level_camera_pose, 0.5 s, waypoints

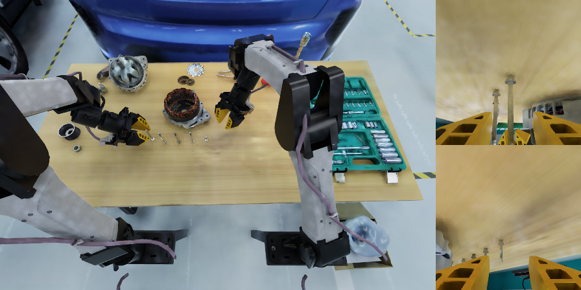R 21 504 313, -39 83 -39, 66 -4 -75, 30. L -241 510 274, 62 78 8, -14 1 99, 31. Camera 557, 0 91 41, 100 0 0
R505626328461583461566496425030 L440628318562578508486501599031

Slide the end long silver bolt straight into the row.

R506624329461584463566498425031 L442628318563577507487502599031
